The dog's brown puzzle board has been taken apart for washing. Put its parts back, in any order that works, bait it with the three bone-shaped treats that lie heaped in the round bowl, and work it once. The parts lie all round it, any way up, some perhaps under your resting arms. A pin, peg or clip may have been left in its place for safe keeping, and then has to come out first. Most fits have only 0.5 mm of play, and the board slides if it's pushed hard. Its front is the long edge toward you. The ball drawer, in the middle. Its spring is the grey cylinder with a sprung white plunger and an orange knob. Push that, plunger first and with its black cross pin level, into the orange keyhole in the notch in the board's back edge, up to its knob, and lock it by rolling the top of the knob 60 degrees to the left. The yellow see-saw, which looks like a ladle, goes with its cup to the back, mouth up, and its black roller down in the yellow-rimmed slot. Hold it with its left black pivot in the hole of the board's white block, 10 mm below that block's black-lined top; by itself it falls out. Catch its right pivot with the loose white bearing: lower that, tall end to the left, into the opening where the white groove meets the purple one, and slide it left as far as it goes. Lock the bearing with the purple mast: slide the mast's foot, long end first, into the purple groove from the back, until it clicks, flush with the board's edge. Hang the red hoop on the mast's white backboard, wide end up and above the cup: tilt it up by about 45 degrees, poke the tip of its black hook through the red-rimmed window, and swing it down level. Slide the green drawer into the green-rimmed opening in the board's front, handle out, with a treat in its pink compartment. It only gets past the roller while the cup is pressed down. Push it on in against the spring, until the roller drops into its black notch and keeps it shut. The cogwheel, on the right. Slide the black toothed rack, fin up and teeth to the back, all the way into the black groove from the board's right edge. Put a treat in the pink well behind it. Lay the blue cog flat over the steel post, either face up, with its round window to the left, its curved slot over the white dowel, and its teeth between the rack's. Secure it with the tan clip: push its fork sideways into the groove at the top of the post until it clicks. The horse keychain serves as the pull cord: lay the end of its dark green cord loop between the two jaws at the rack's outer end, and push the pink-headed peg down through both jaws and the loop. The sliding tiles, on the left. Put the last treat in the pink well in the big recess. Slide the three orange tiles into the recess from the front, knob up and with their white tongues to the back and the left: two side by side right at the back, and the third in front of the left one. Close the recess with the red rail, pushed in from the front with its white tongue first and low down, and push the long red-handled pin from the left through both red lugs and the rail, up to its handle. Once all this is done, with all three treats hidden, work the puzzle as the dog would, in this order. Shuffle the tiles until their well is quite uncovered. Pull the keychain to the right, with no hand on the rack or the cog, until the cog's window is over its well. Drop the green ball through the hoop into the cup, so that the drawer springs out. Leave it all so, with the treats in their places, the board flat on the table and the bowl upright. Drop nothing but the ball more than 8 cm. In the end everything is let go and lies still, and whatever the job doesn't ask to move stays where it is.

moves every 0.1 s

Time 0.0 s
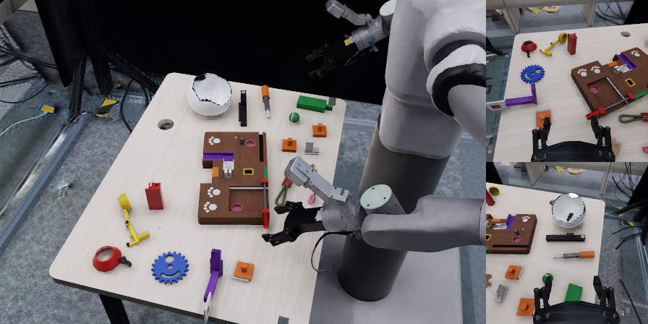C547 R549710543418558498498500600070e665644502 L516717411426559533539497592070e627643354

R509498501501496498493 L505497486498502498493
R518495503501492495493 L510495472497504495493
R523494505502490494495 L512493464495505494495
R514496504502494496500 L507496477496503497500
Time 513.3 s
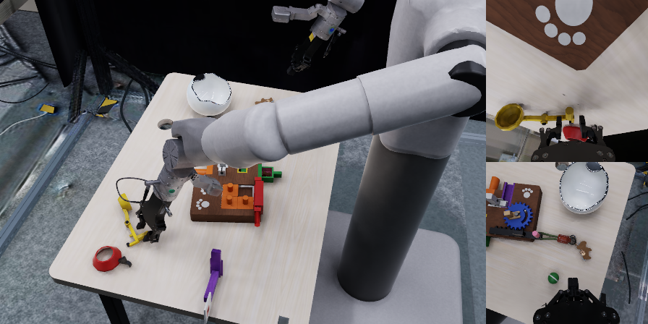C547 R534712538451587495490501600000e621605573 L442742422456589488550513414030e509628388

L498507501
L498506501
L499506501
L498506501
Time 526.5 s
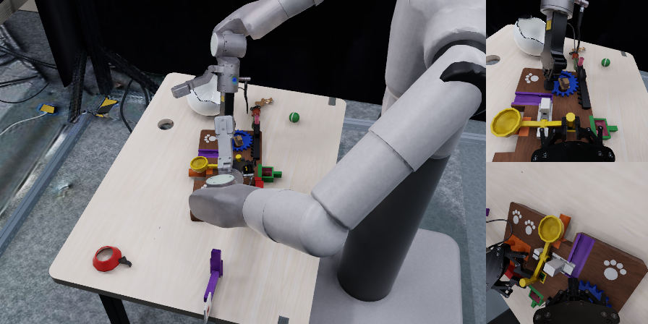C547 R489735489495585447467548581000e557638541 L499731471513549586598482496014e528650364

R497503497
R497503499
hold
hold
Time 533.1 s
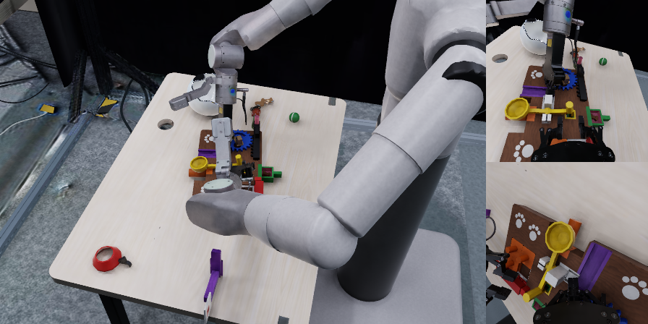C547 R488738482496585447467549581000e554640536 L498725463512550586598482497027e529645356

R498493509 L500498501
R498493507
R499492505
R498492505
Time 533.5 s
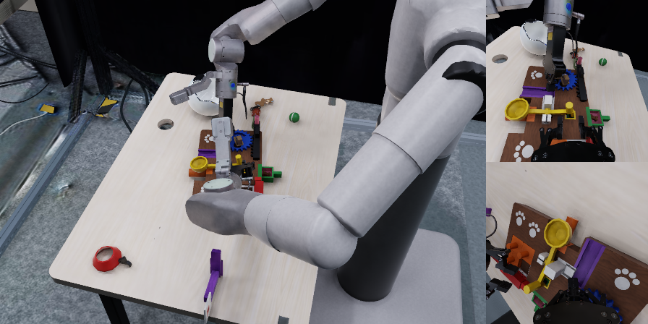C547 R489736485496585447467549581000e555639538 L498725463512550586598482497027e529645356

R498493504
R498494504
R498494504
R498494504
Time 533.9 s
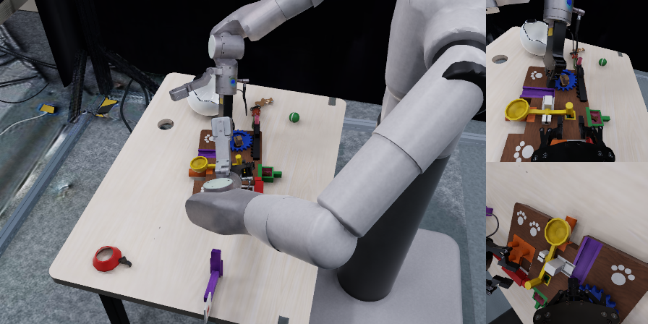C547 R489734486496585447467549581000e556638540 L498725463512549586598482497027e529645356

R498494503
R498496503
R498497501
R499498500
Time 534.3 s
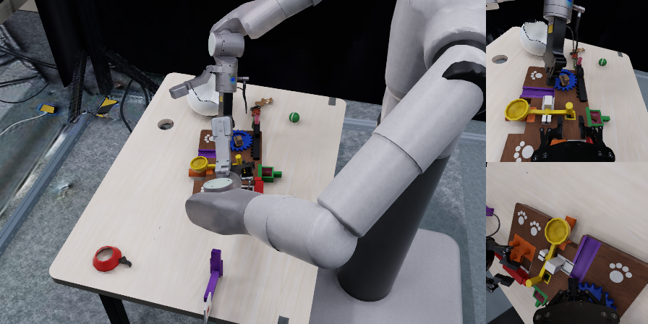C547 R488733487496585447467549581000e556637541 L498725463512549586598482497027e529645356

R499498500
R498499501
R498499501
hold
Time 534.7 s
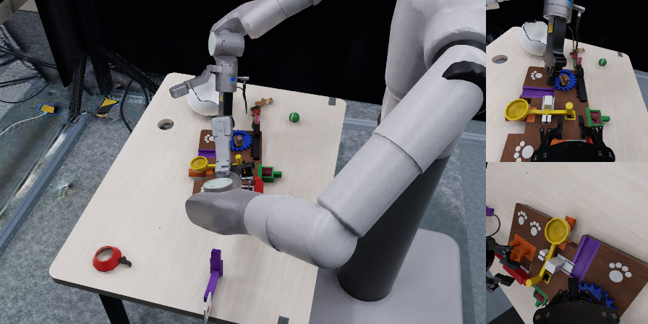C547 R488733487496585447467549581000e556637541 L498725463512549586598482497027e529645356

hold
hold
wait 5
L499496487499492501500
L498492475498484503500
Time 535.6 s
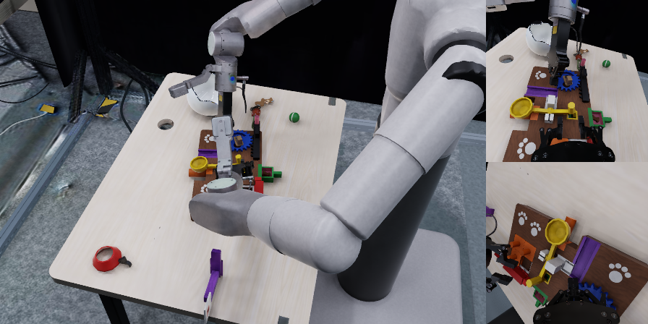C547 R488733487496585447467549581000e556637541 L496723461504550586599484505027e531644352

L501492465496482503500
L503492466496482503500
L501492467497481503500
L502494467497481503500
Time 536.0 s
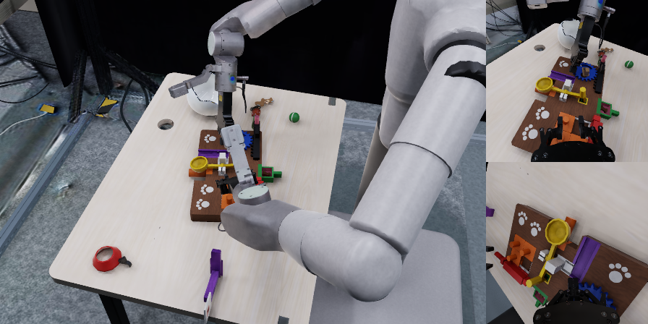C547 R488733487496585447467549581000e556637541 L495720447478554581594490532027e540636339

L502495468497482503500
L503495468497482503500
L502497468497481503500
L502499467497481503500
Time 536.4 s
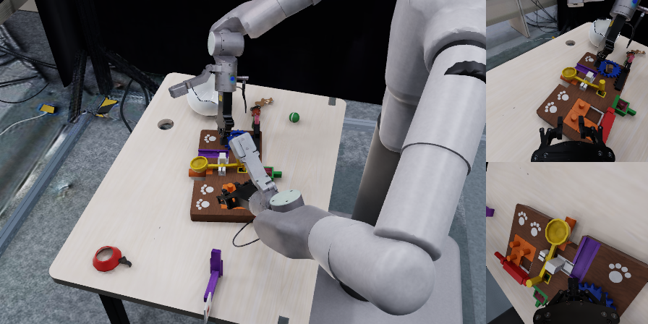C547 R488733487496585447467549581000e556637541 L493717434453555570582497557027e546631332

L503502467497482503500e517496490
L504503468497482503500e515498492
L503504468497481503500
L503505468497482503500
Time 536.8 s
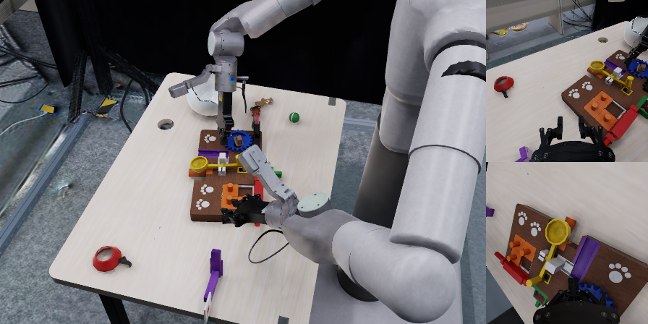C547 R488733487496585447467549581000e556637541 L492718421433554552563504577027e551631329

L503507468497482503500
L503508468496482503500
L504509473497483503500
L503508478498486502500
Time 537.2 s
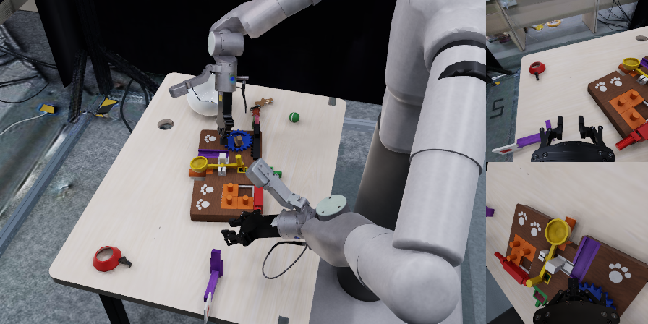C547 R488733487496585447467549581000e556637541 L492720409420552531542511590027e553633330

L503508482498489501500
L501505489499494501500
L501504491499495501500
L500503489499494501500
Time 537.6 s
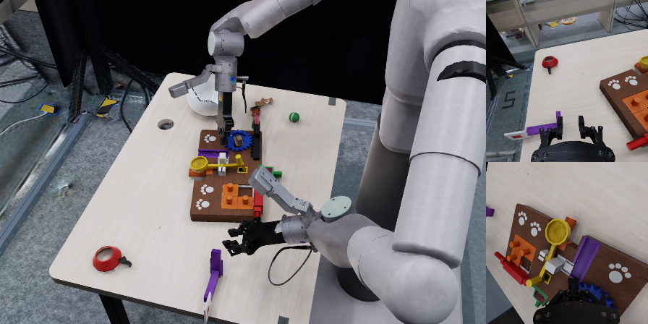C547 R488733487496585447467549581000e556637541 L492722404417551521532513594027e554636331

L501503490499494501500
L500503491499495501500
L500503493499496501500
L500503493499496501500e506506501
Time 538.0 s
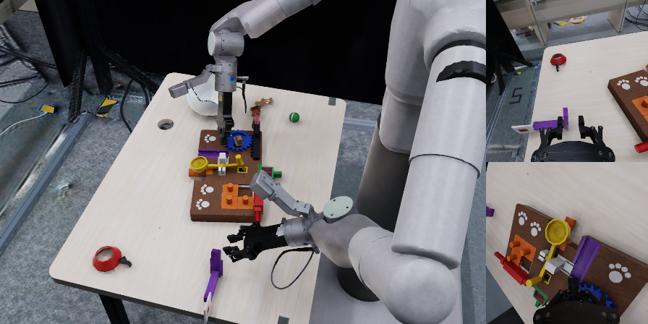C547 R488733487496585447467549581000e556637541 L492722401415550515526514596027e554638331

L500503493499496501500e507506501
L501503492499496501500
L501502495
L501501498
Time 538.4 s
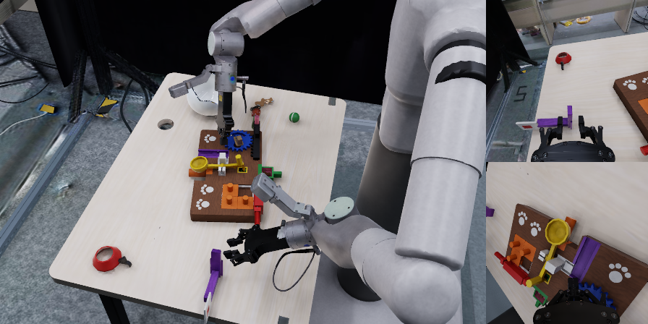C547 R488733487496585447467549581000e556637541 L492723399414550511521515597027e556640332

hold
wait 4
L493506500
L488511501
L486512501
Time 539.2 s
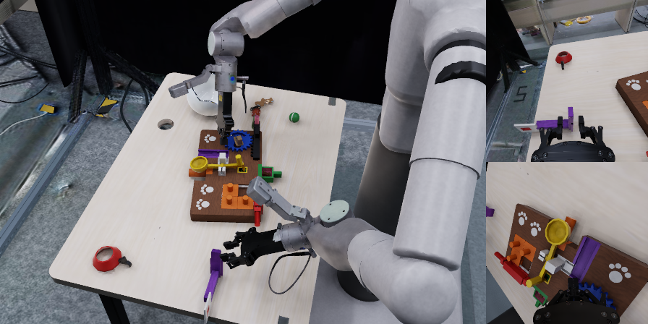C547 R488733487496585447467549581000e556637541 L490726399414549511521515597027e556641333

L488509501
L493505501
L494504501
L495505501
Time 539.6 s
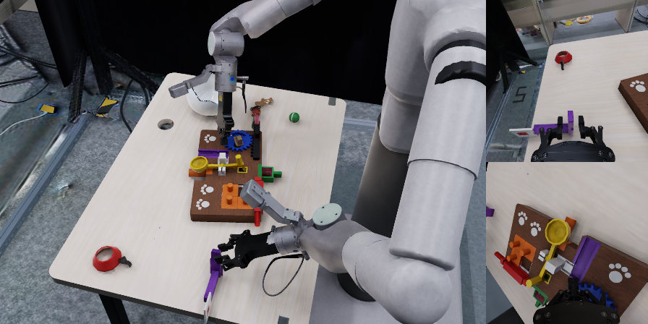C547 R488733487496585447467549581000e556637541 L487729399414549511521516597027e555643334

L494505501
L494504501
L495503501
L495504500
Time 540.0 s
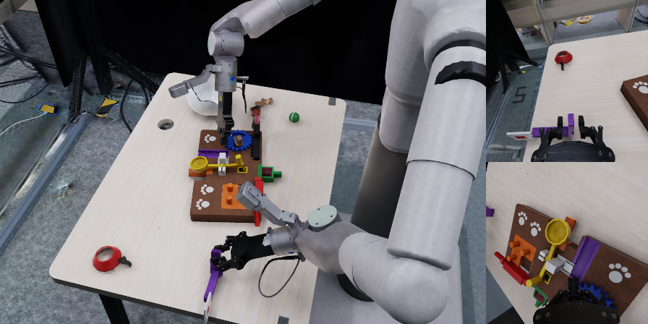C547 R488733487496585447467549581000e556637541 L485730399414549511521515597027e554644335

L495505501
L497503501500500500474
L499500501500500500474
L499500500500500500484
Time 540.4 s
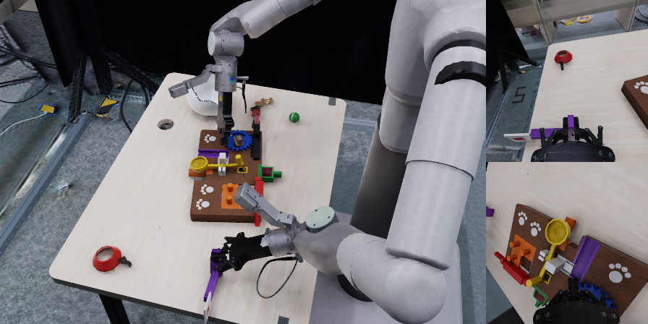C547 R488733487496585447467549581000e557637542 L484731400414549511521516597009e554645336

L499500500500500500492
L499500500500500500492
L500500500500500500492
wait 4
R511488505501505502514 L500487502499501501492
R522476510503510504508 L501475504499502502492
R528470508503514505512 L503475514496508505492
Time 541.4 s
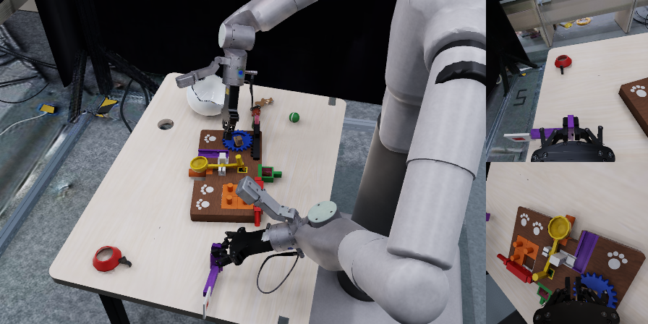C547 R492726489487586452473544586009e565637550 L485725401413547512523518596009e554643334

R527471503504515505505 L506482521493513508492
R525472495504515506512 L509488524492514509492
R522473494504516506509 L509490524492514509492
R520474491504516506512 L508491525493514509492
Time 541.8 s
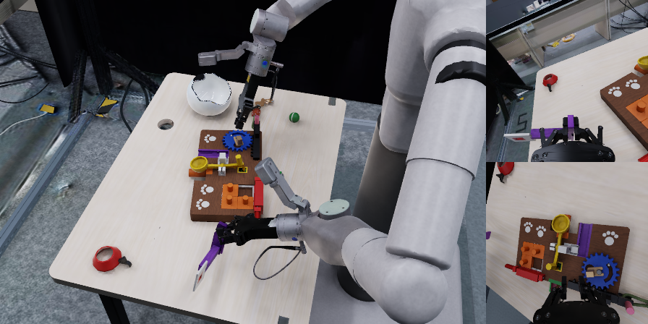C547 R498716488471587462488537592020e579638559 L487720409411539524537531588009e554643334

R518474489504515506508 L508491523492514509492
R516474486504515506509 L508492524492514509492
R515475485504516506505 L508492524492514509492e503503501
R513476482504515506500 L508492524492514509492e503503501
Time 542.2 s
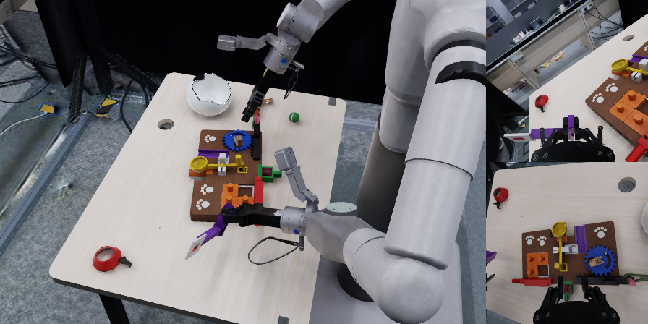C547 R503706485454586478508529595030e584640560 L490716420413530539548546574009e553644335

R511476478504514506500 L508493522492514509492
R507486483501508503500 L508494523492514509492
R506496488 L507494523492514509492
R503501498 L507494524492514509492
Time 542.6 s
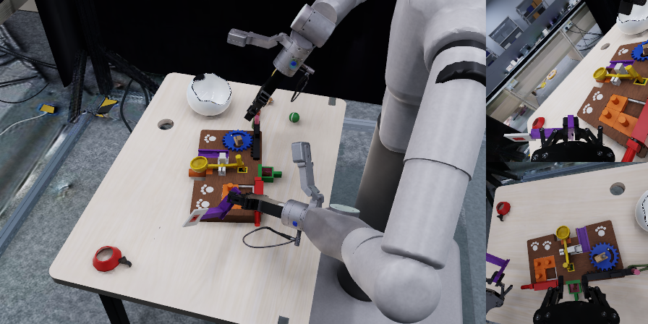C547 R505700480448584487519526595031e582644555 L494713430419523555555562555009e552644336

R502501499 L507495524492514509492
L508496524492514509492
L507496524492514510492
Re495493503 L507496524492514510492
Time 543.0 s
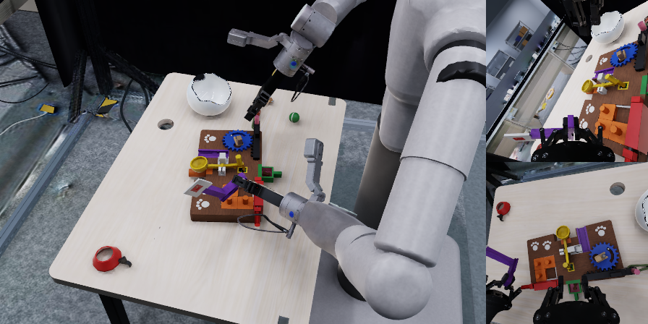C547 R505700479448584487519527594031e582644556 L498712440429520568555575536009e550645337

Re494491504 L507497524492514509492
R499499502 L507497523492514509492
R499499502 L506497523492514510492
L506498524492514510492e495503505
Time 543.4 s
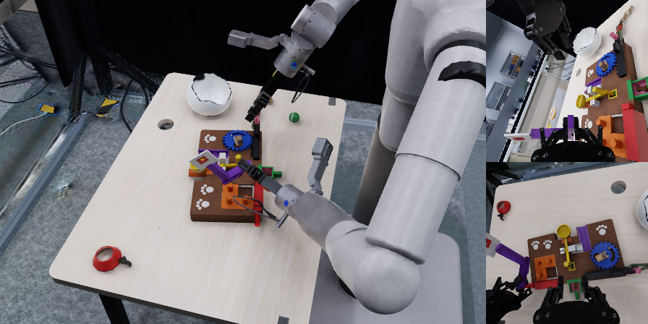C547 R505700479448584487519527595031e580642556 L501711448440520578551584518009e547644339

L507499524492514510492e495503505
Re495493503 L506499523493513510492
Re494491503 L506500523493514509492
R498499502 L506500524492514509492
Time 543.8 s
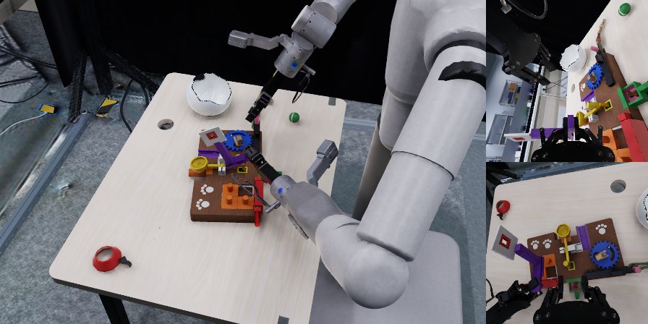C547 R506700479448585487519527594031e579641557 L505711458455522586540592498009e544645341

R499499501 L506499524492514510492
L506500525492514510492
L506501524492514510492
L507500524493514510492
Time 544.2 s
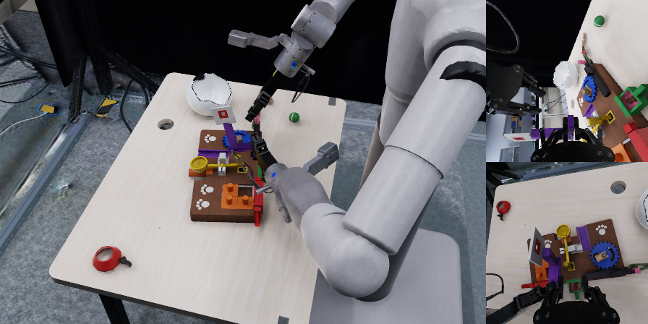C547 R505700479448584487519527595031e578640557 L508712469471528592523595478009e538645346

Re494492502 L507500524493514510492
R500493494503506503500e485499492 L503499515496509506492
R498486490505511505500 L500498506499503502492
R501488482502507504500
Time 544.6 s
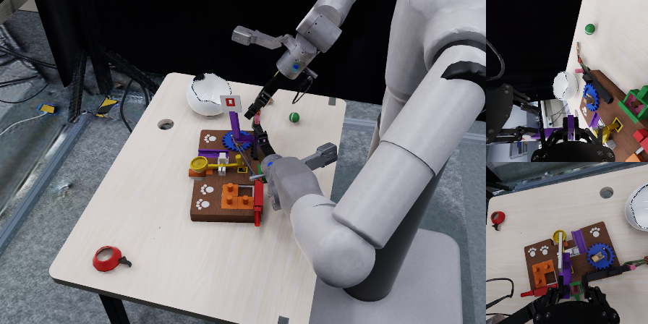C547 R505697479444583497528523593031e574641554 L510712474479531593514595472009e535645349

R498499487500502502500
R496508494e491497496
R495510498e491494499
R493506500
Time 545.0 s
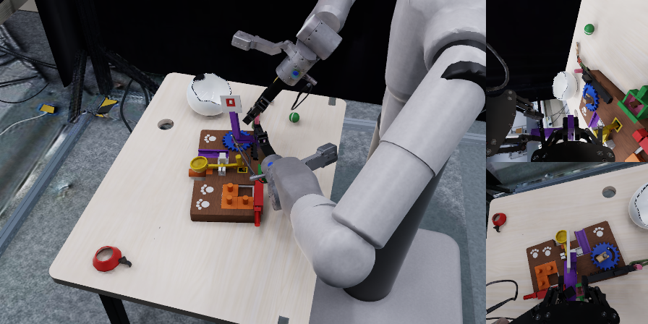C547 R504699476443582497529523593031e571641552 L510712474479531593514595471009e535645349

R494505499
R496505498
R497504498e492494499
R497504498e491492499
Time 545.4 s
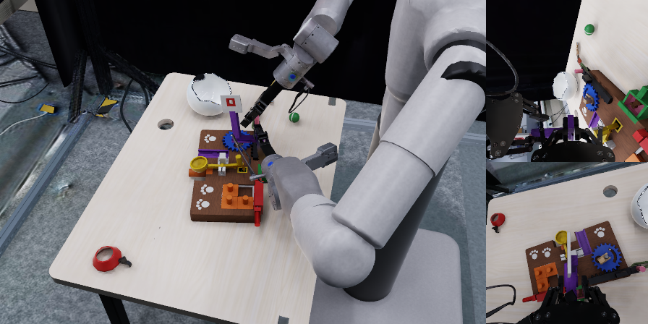C547 R503702476443582497529523593031e569640552 L510712474479531593514595472009e535645349

R495503499
R496502499
R498501499
Re495496499
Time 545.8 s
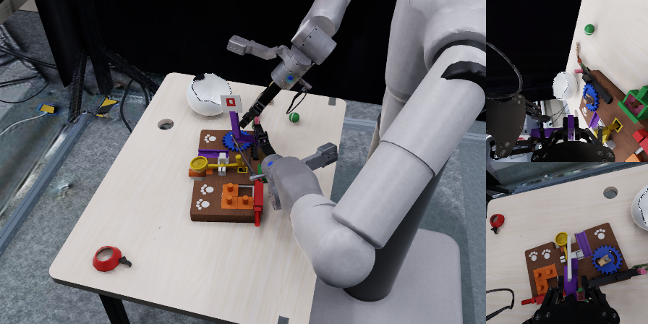C547 R502702476443582497529523593031e568639552 L510712474479531593514595472009e535645349

Re496497499
R498499499
hold
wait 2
R499500498
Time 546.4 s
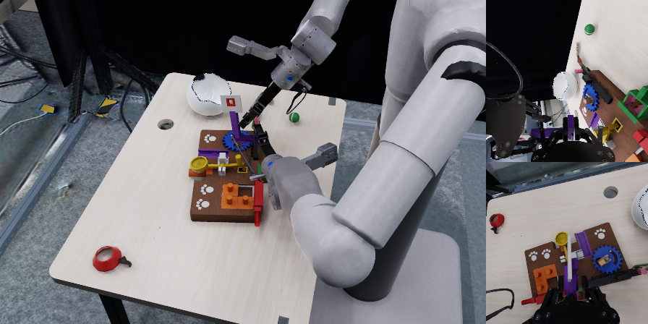C547 R501702476443582497529523593031e567638552 L510712474479531593514595472009e535645349

hold
hold
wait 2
R496506500500501500500
R493512500
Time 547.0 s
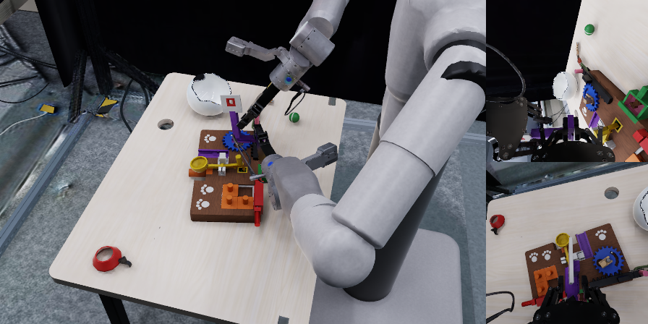C547 R500703476443582497529523593031e567638551 L510712474479531593514595472009e535645349

R495510500
R496509500
R495509500e493496498
R496510500e492494498
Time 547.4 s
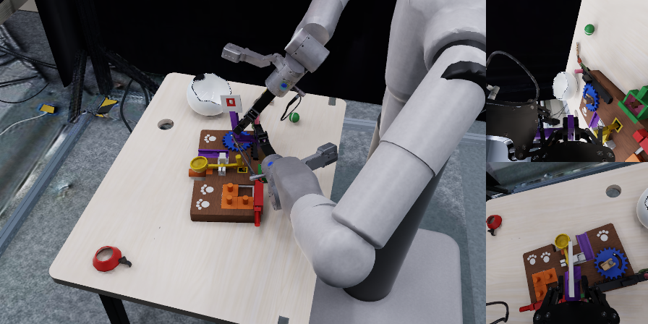C547 R498707476443582497530524593031e566639550 L510712474479531593514595472009e535645349

R495506501
R496504500
R497504500
R498504500
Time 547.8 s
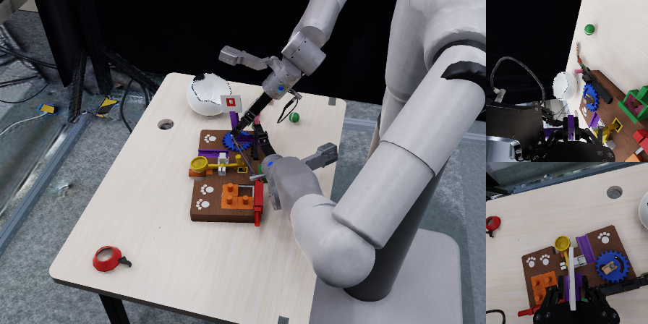C547 R496709476443582498529523593031e564638549 L510712474479531593514595472009e535645349

R498505500
R499505500e494494499
R500504500e493493499
R498500501
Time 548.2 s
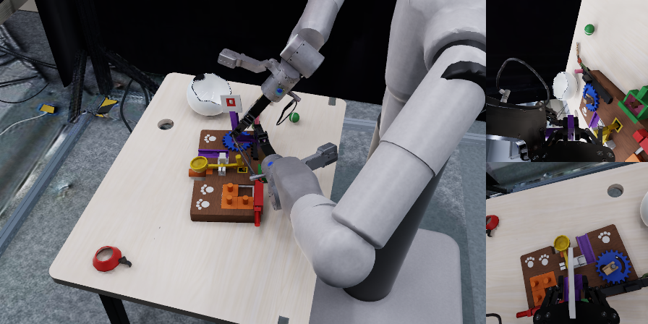C547 R496711476443582497529523593031e563637549 L510712474479531593514595472009e535645349

hold
hold
hold
R500500500500500500470
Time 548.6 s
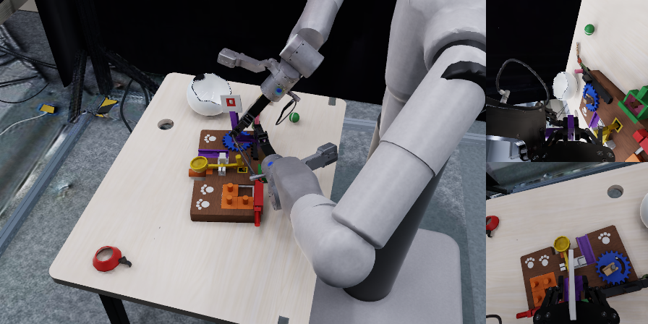C547 R496710476443582498529523593025e563636549 L510712474479531593514595472009e535645349

R500500500500500500470
R500500500500500500481
R500500500500500500486
R500500500500500500486
R500500500500500500486
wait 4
L500500500500500500514
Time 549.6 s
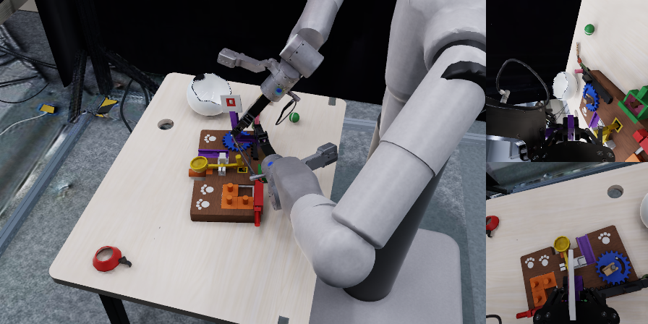C547 R496710476443582498529523593016e563636549 L510712474479531593514595472010e535645349

L500500500500500500510
L500500500500500500508
hold
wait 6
L503495486
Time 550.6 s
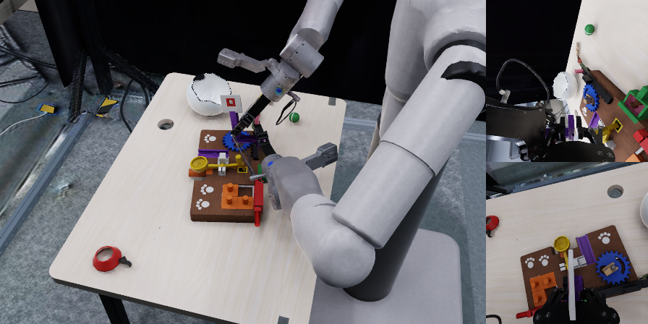C547 R496710476443582498529523593016e563636549 L510712474479531593514595472019e535645349

L506491472
L505494476
L500496475499498496500
R501499500 L497493470499497493500
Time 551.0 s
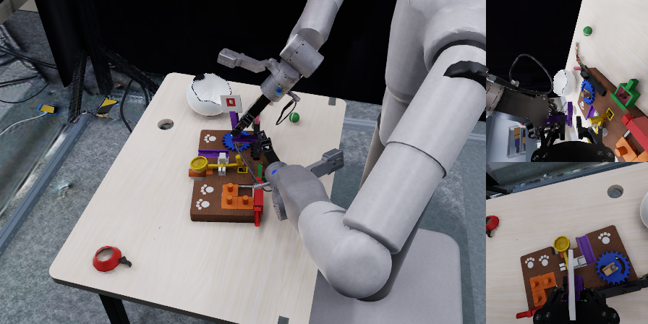C547 R496710476443582498529523593016e562636549 L511709463479532592517594471019e538639342

Re494492500 L494494471498497494500
R501498500e494491500 L485497479497496490500
R500497500 L477501482496494485500
R493496502502498502490 L470501481496493485500
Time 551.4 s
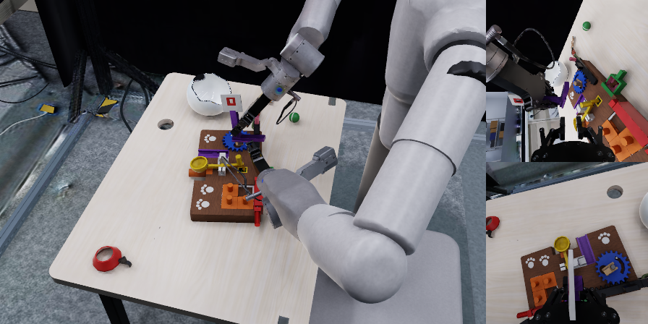C547 R496710476443582498530523593016e561634549 L507709455479539590533589469019e539633337

R487497506504496502490 L470503480496494485500
R475503508506495504490 L473503482496495486500
R468509509506495504490 L475503485496495488500
R469513509506495504490 L479503487497495490500
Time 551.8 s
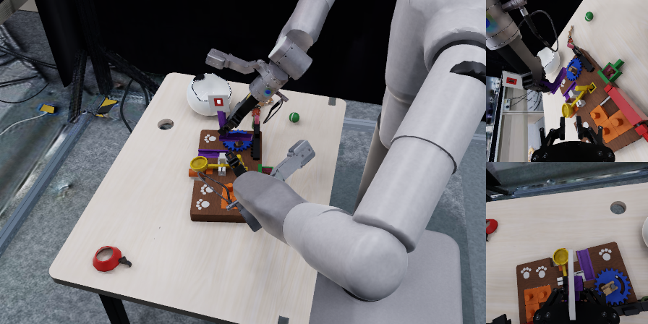C547 R486712479439579499522518596016e558633547 L497711448482549585555577467019e538630336

R468515510507495504490 L480504487497495490500e500501500
R470518509507494503490 L480505486497495489500
R470518508506495503490 L480505487497495489500
R471520508506496504490 L480507487497496489500
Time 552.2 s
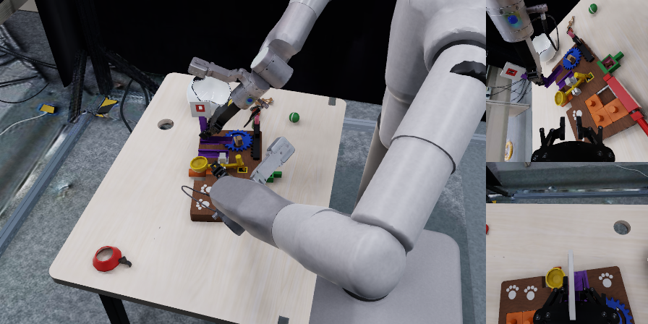C547 R473718482435576501514510599016e555634542 L490713443486556582569565468019e537631337

R472522508506495504490 L479507488497495489500
R476524507505495502490 L479508488497495490500
R476525508505496502490e497514482 L480508488497496490500
R475526507506496503490e498517478 L479509487497495489500
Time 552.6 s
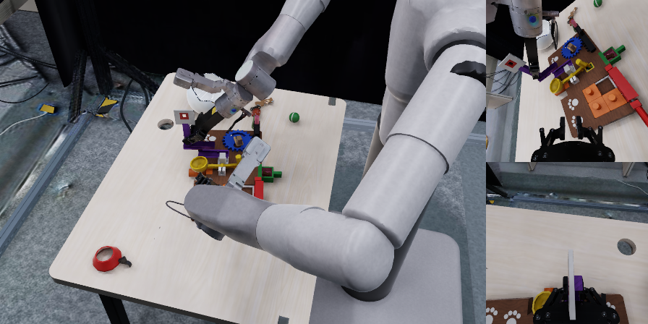C547 R462727486431572502506503600016e552637535 L483717438491561578580551469019e534632340

R478528506505496502490 L479509488498495489500
R489518503503498501490 L476513486497495487500
R498507502 L472516483496494485500
R502502499 L471516483496493486500
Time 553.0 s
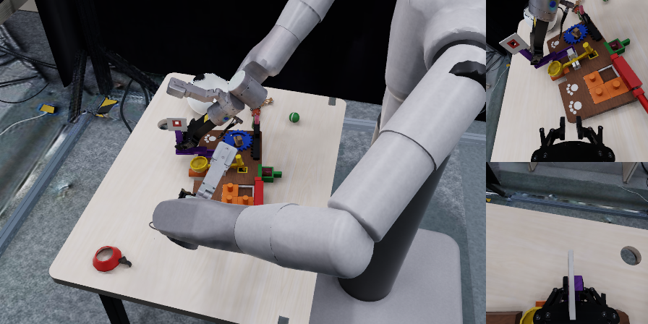C547 R457732487430571502504500600016e551640530 L474723432498566575591532473019e530634346

R502501500 L476514486497494488500
R501501500 L481512489497495490500
R501502500 L487506494498497495500
R501502500 L489505495499498496500
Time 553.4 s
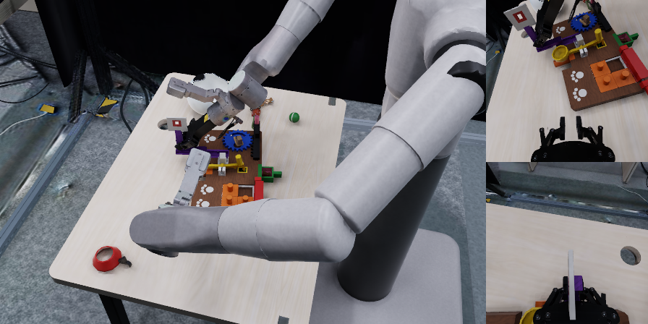C547 R457732487430571503504500600016e551640530 L468727428503569572595520477019e526637353

R502502500 L491506494499498495500
R502501500 L490506494499497495500
R502501500 L491504496499498496500
R501502501 L492504497499498497500
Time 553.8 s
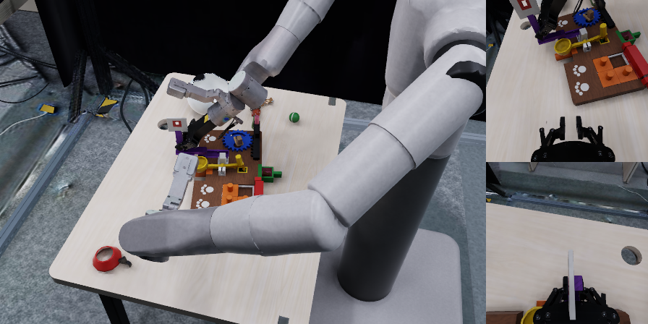C547 R458732486430571502504500600016e551640530 L465729426506570571597513479019e523639357

R501502501 L493502498500498498500
R501502501 L495502498500499498500
R502501500 L495502498500499498500
R502501500 L495502498500499497500
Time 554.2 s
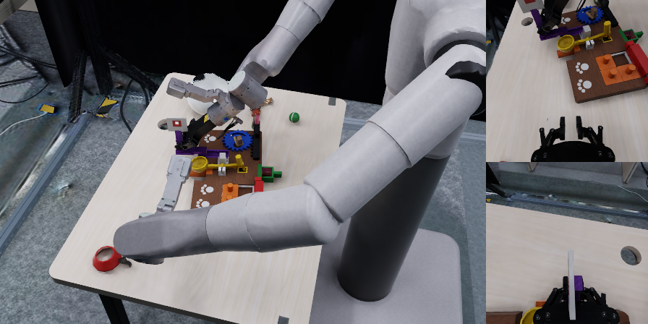C547 R457732486430571503504500600016e551640530 L464730425507570571597510480019e522640360

R501501500 L495502498
R501502501 L496501499
R501502501 L498500500
R501501501
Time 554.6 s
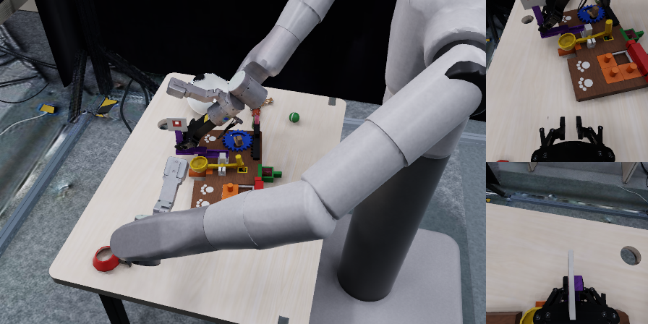C547 R457732486430571503504500600016e551640530 L463731424508571570598508481019e521641363

R502501500
R502501500
R501502501
R501502502
R501501501
